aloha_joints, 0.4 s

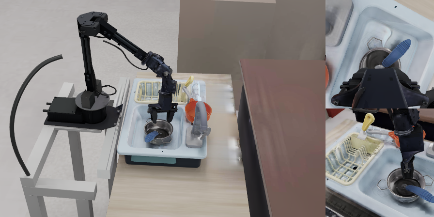R joints -10 -2 32 -15 59 66, 245 -82 106, -8 -24 -97, -92 -35 17, 41. Camera 318 -1050 934, -6 78 -63, 100 7 0
[-0.171, -0.033, 0.564, -0.258, 1.030, 1.146, 0.79]

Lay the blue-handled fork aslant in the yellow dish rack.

[-0.245, -0.104, 0.612, -0.315, 1.029, 1.386, 0.85]
